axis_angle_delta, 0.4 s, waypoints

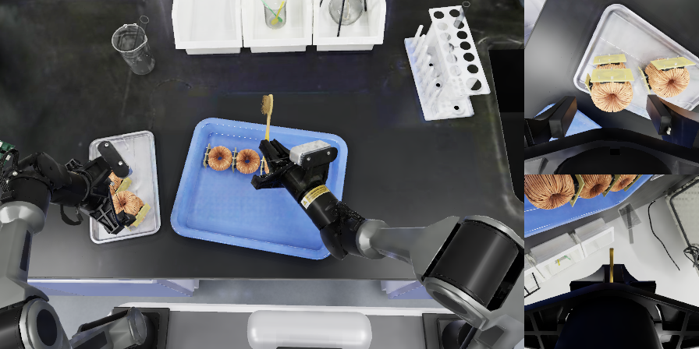R 335 43 142, 80 57 -17, -44 76 48, 4. L 240 344 105, 15 -13 -98, 76 64 3, 81. Camera 2 4 856, 36 7 -93, 2 -100 -7

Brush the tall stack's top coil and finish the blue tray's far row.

right position: -0.6 2.6 0.2; rotation: 0.95 0.32 -0.08 1.7; gripper: 0.0
left position: 0.8 0.0 -2.1; rotation: -0.76 0.41 0.51 1.8; gripper: 8.2
